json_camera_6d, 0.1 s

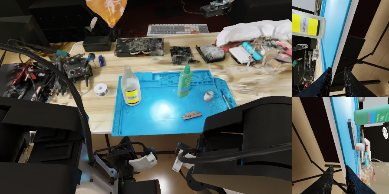R 183 138 527, 6 -58 81, 14 -80 -58, 20. L -64 149 539, 0 -56 83, 31 78 54, 20. Camera 506, -6 -63 -78
{"right": {"position": [0.183, 0.138, 0.527], "rotation": [-0.988, -0.151, -0.038, 0.145, -0.802, -0.579], "gripper": 0.020}, "left": {"position": [-0.064, 0.149, 0.539], "rotation": [0.951, -0.259, -0.172, 0.311, 0.784, 0.537], "gripper": 0.020}}

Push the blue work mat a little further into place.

{"right": {"position": [0.187, 0.135, 0.525], "rotation": [-0.758, -0.550, -0.351, 0.650, -0.597, -0.470], "gripper": 0.020}, "left": {"position": [-0.081, 0.149, 0.537], "rotation": [0.672, -0.625, -0.398, 0.739, 0.535, 0.409], "gripper": 0.020}}
